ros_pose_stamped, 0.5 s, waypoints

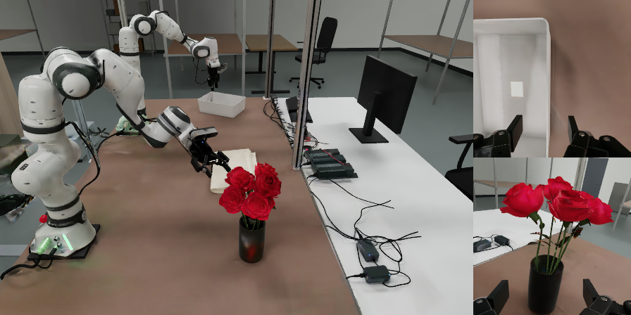R 570 -464 269, 56 -77 -31, -77 -62 16, 87. L 511 760 219, 4 8 -100, -45 -89 -9, 55. Camera 594 -1415 886, 3 87 -50, 100 -4 0
right_pose: {position: {x: 0.5702, y: -0.4644, z: 0.2686}, orientation: {x: 0.749, y: -0.304, z: 0.499, w: 0.311}}
right_gripper: {position: 0.0872}
left_pose: {position: {x: 0.5114, y: 0.7602, z: 0.2190}, orientation: {x: -0.972, y: 0.230, z: -0.011, w: 0.044}}
left_gripper: {position: 0.0552}

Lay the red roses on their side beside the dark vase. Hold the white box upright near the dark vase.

right_pose: {position: {x: 0.6212, y: -0.5131, z: 0.1994}, orientation: {x: 0.610, y: -0.371, z: 0.598, w: 0.365}}
left_pose: {position: {x: 0.5116, y: 0.7638, z: 0.2208}, orientation: {x: -0.970, y: 0.238, z: -0.013, w: 0.053}}
left_gripper: {position: 0.0550}
